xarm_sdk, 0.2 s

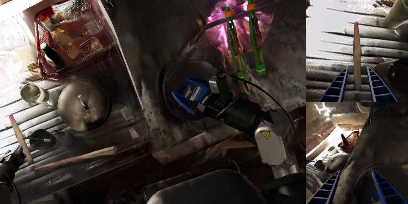R 355 -145 204, 73 59 -34, 50 -81 -32, 68. L 373 492 -5, 56 0 -83, 19 -97 13, 39. Camera 183 9 1001, 19 -7 -98, -32 -95 0
right.set_servo_cartesian([355.2, -145.3, 204.2, -136.8, -61.9, -8.0])
right.set_gripper_position(563)
left.set_servo_cartesian([373.3, 491.6, -4.6, 171.4, -32.9, 15.8])
left.set_gripper_position(325)

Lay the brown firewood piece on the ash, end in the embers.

right.set_servo_cartesian([379.5, -80.9, 209.7, -130.0, -59.1, -11.0])
right.set_gripper_position(562)
left.set_servo_cartesian([375.7, 491.4, -7.5, 171.3, -32.6, 16.6])
left.set_gripper_position(313)
